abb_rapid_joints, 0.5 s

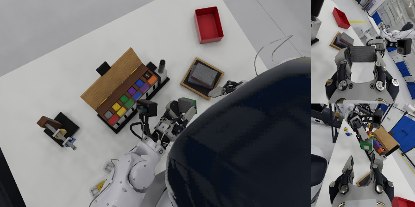R joints -14 -25 -22 -89 -69 1 -54, 302 -167 178, 25 95 -16, 91 -17 38, 48. L joints 40 -58 -16 -86 10 -21 3, 340 -90 172, 32 -94 -11, -58 -28 77, 63. Camera 260 71 1023, 16 -10 -98, -54 -84 0
T_ROB_R: MoveAbsJ [-13.7,-24.8,-22.4,-89.0,-69.2,1.2,-53.9], vmax, fine, tool0;
T_ROB_R: g_MoveTo 47.5;
T_ROB_L: MoveAbsJ [39.9,-58.5,-16.2,-85.6,10.4,-21.0,2.6], vmax, fine, tool0;
T_ROB_L: g_MoveTo 63.3;

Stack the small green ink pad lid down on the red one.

T_ROB_R: MoveAbsJ [-8.8,-20.2,-22.7,-83.2,-77.7,-17.7,-54.8], vmax, fine, tool0;
T_ROB_R: g_MoveTo 46.1;
T_ROB_L: MoveAbsJ [29.8,-66.7,-12.2,-83.4,17.6,-5.8,-11.1], vmax, fine, tool0;
T_ROB_L: g_MoveTo 21.9;
